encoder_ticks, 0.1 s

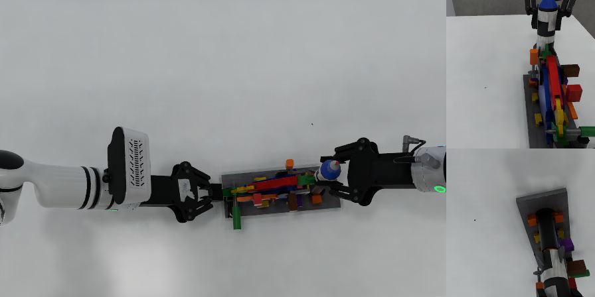R joints 24 79 -125 -87 103 48 -248, 318 -101 138, 16 69 -71, -97 23 0, 29. L joints -49 -97 3 -28 -12 -62 138, 312 66 53, 3 -81 -59, -100 -3 0, 12. Camera 168 60 929, 24 -1 -97, -6 -100 0
2316,2944,626,1062,3218,2593,-778,29,1494,946,2080,1733,1916,1341,3613,12

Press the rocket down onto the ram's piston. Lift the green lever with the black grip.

2315,2946,625,1064,3218,2591,-777,0,1461,1015,2089,1571,1920,1464,3600,0
